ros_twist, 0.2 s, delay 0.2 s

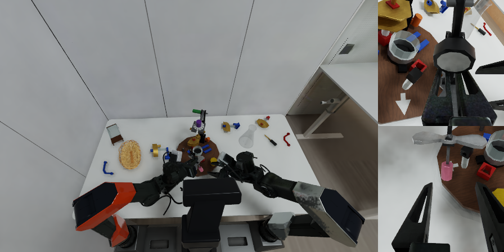R 223 -73 135, 41 77 -48, 86 -50 -6, 44. L 261 -3 156, 70 -66 -26, -48 -72 51, 6. Camera -75 21 831, 62 0 -79, -3 -100 -2

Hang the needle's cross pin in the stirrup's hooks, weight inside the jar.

right_twist: {linear: {x: 0.072, y: -0.045, z: 0.064}, angular: {x: 0.30, y: -0.23, z: -0.04}}
right_gripper: {position: 0.069}
left_twist: {linear: {x: 0.023, y: -0.015, z: 0.021}, angular: {x: 0.16, y: -0.26, z: -0.21}}
left_gripper: {position: 0.000}
